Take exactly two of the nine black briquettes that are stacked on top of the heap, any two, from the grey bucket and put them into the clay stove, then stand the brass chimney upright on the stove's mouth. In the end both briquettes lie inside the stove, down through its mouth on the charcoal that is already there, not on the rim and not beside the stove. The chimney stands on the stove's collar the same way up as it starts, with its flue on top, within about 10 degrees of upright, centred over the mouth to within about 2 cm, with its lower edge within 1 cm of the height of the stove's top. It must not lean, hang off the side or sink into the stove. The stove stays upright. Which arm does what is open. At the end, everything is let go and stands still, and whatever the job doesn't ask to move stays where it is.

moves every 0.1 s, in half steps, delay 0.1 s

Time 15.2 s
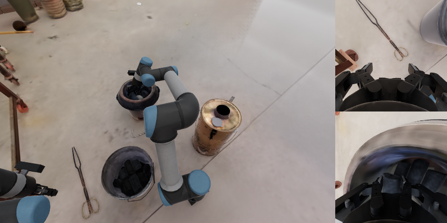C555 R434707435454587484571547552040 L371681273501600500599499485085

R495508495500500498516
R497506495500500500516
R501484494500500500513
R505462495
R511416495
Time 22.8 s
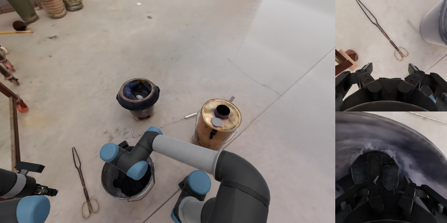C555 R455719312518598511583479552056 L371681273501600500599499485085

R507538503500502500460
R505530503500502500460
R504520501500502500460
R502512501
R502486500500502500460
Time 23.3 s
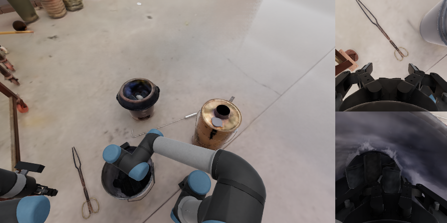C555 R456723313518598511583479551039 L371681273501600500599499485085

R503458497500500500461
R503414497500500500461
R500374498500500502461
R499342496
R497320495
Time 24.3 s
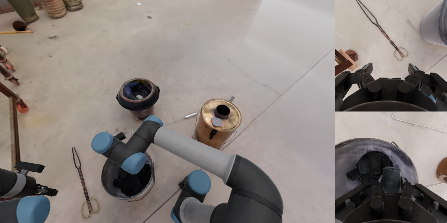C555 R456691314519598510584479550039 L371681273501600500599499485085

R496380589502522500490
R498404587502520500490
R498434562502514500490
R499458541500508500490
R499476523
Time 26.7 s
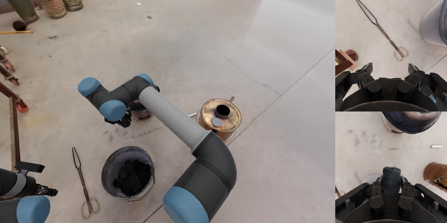C555 R445668356522597507592477531039 L371681273501600500599499485085

R476498730500518498490
R491510765500522498490
R512526785500524498490
R515526729501520498490
R533538747501520498490
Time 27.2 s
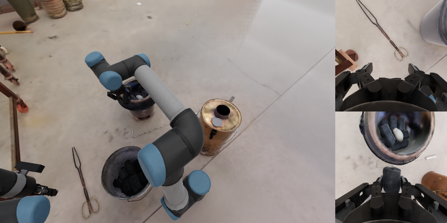C555 R441668399524597505595476519039 L371681273501600500599499485085

R549550743501520496490
R561556740499520496490
R565558717499518496490
R558548667500514498490
R543536611500510498490
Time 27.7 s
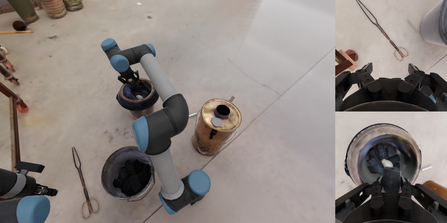C555 R448675433525597502596474510039 L371681273501600500599499485085

R528522565500506500490
R514512534
R508506517
R504504507
R503502503
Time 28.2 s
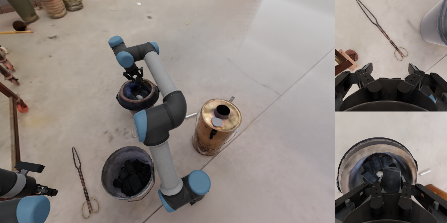C555 R451678441526597502596474507039 L371681273501600500599499485085

hold
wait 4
R500512502
R500524502
R501536504
R501544504
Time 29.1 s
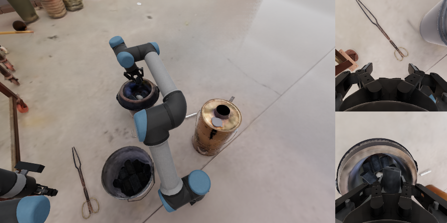C555 R452680442525597502596474507039 L371681273501600500599499485085

R503548503
R503548503
R503550503
R502538501
R502538501
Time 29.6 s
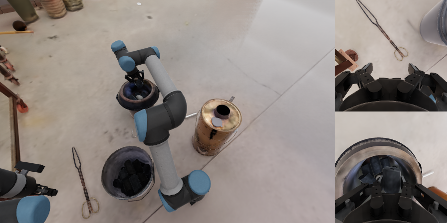C555 R452687443525597502596475507039 L371681273501600500599499485085

R502540501
R504544501
R505548503
R505550503
R503552503
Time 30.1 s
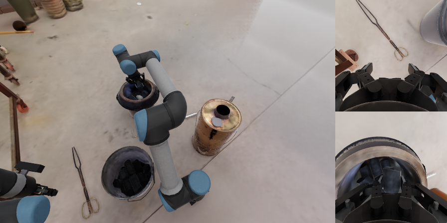C555 R452692444525597502596475507039 L371681273501600500599499485085

R503554503
R502542501
R502542501
R502544501
R504548501
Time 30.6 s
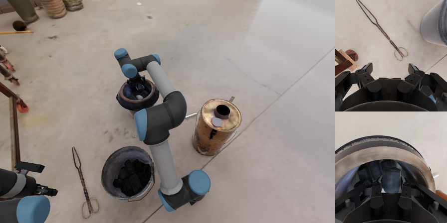C555 R452698444525597502596475507039 L371681273501600500599499485085

R505552503
R505554503
R505554503
R503554503
R502542501
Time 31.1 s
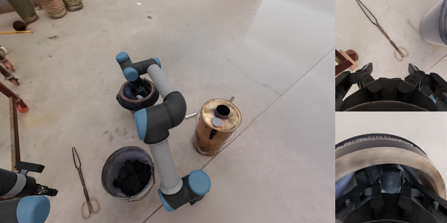C555 R453705445525597502596475507039 L371681273501600500599499485085

R502534500
R502526500
R503518497500500498517
R503514497500500498517
R503508497500500498517
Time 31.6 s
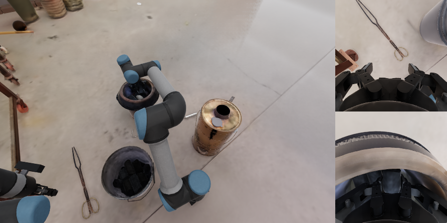C555 R453709446525597502596475507039 L371681273501600500599499485085

R501506498500500498517
R501484494498500499514
R498462492
R497416486
R493376481
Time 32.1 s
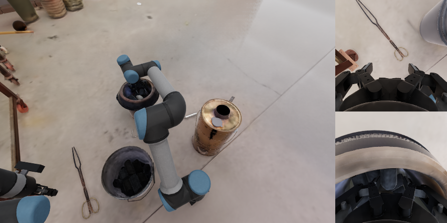C555 R453707445526596501596474507055 L371681273501600500599499485085

R500342473504504499530
R508320465508508498530
R509354469508508498530
R534368459518520496529
R556380452523530495515
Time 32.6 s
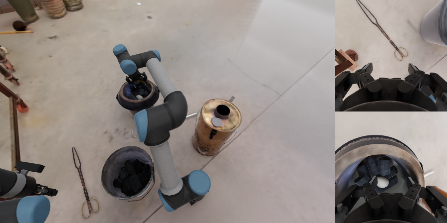C555 R454688442527596502596473504077 L371681273501600500599499485085

R579386442531540491500
R594390435537546489500
R602396435538550487500
R606400434538550487500
R591414444532544488500
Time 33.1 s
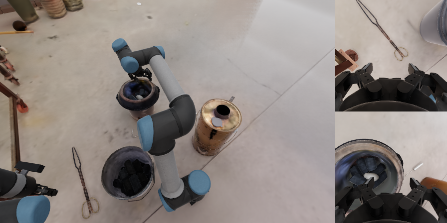C555 R467671433534593511592469478085 L371681273501600500599499485085

R577428451527536492500
R553450465519526493500
R534466478512516497500
R520480487506508499500
R511488493
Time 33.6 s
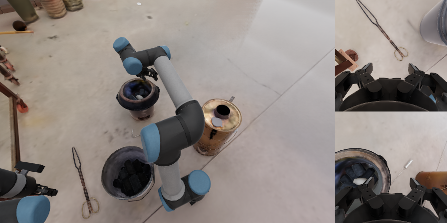C555 R476663428540590516586469461085 L371681273501600500599499485085

R505492495
R503494495
R503494495
R501496498
hold
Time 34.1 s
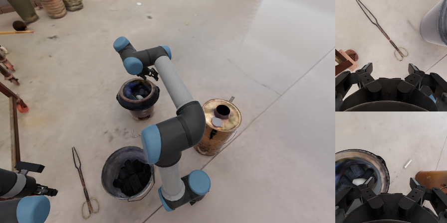C555 R477662427540590516586469460085 L371681273501600500599499485085

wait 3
R512496499502502500500
R546482493508510498500
R598464481514520497500
R659446460524530496500
R716432433532542495500
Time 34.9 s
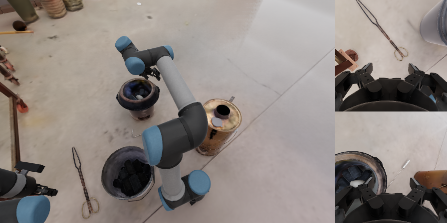C555 R484659426542589517584470455085 L371681273501600500599499485085

R762424401539552491500
R714442413533544492500
R730446384537550489500
R737456354540556486500
R687470378532546488500
